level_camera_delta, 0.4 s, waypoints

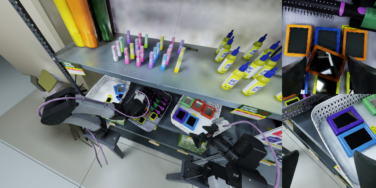R 297 549 191, -37 34 86, 92 0 40, 87. L -15 668 383, 42 60 68, 85 0 -53, 63. Camera 700, 0 79 62, 100 0 0

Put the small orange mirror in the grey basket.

R498509499500498501500 L499501501500499500513
